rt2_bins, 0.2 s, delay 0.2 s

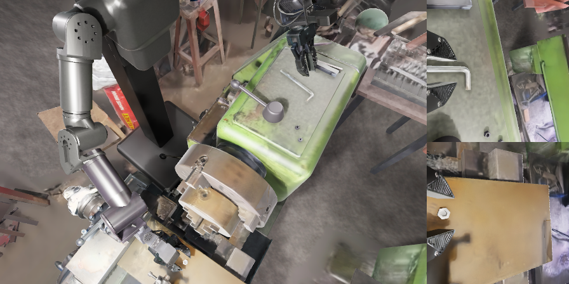R 562 -481 -241, 59 5 -81, 8 -100 0, 44. L 504 289 100, 57 -7 -82, -12 -99 0, 31. Camera 661 -423 833, -28 33 -90, 76 65 0

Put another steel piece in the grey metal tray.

0 130 128 122 128 130 130 255 128 128 128 128 128 128 175
